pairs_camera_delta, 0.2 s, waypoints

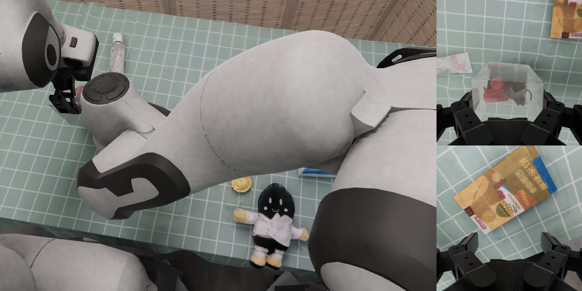R -195 83 773, -9 51 85, 80 55 -25, 85. L -317 -118 777, -1 37 93, -6 93 -37, 78. Camera 827, 0 -39 -92

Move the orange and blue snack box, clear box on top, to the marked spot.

R: position x=-16 y=+3 z=+15 rotation rx=+0.0 ry=-0.6 rz=-1.2 | L: position x=-1 y=-4 z=+2 rotation rx=-1.6 ry=-0.1 rz=-2.2 grip=-40
